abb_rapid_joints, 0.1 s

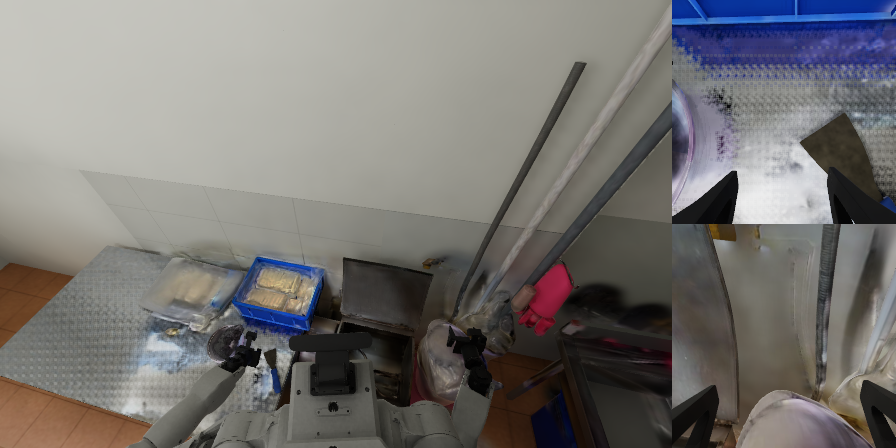R joints 27 -2 -43 128 -13 -31 28, 377 -514 303, 95 -13 -27, -14 -99 -1, 89. L joints -32 64 -6 -118 60 31 -19, 408 378 110, 59 -8 -80, -24 -97 -8, 55. Camera -94 -22 1424, 70 0 -71, -4 -100 -3
T_ROB_R: MoveAbsJ [27.2,-1.5,-43.3,128.1,-13.2,-31.3,28.2], vmax, fine, tool0;
T_ROB_R: g_MoveTo 89.3;
T_ROB_L: MoveAbsJ [-32.3,64.1,-5.9,-118.1,60.4,31.2,-19.4], vmax, fine, tool0;
T_ROB_L: g_MoveTo 55.1;

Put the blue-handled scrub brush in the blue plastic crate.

T_ROB_R: g_MoveTo 90.0;
T_ROB_L: MoveAbsJ [-35.4,55.5,-5.2,-122.8,62.2,32.2,-30.5], vmax, fine, tool0;
T_ROB_L: g_MoveTo 55.8;
